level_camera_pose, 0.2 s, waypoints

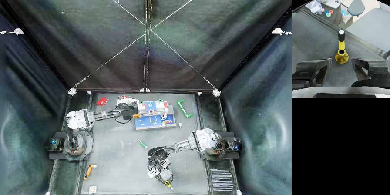R 150 1160 -2, 42 71 -57, -81 1 -59, 39. L -129 1048 505, -43 64 63, 90 40 20, 48. Camera 1219, 3 90 43, 100 -3 0
R537790250542571443419501441039 L468762376457564563590540520048

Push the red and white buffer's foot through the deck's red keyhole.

R537790250542571443419501441040 L475752372468550581594526522004
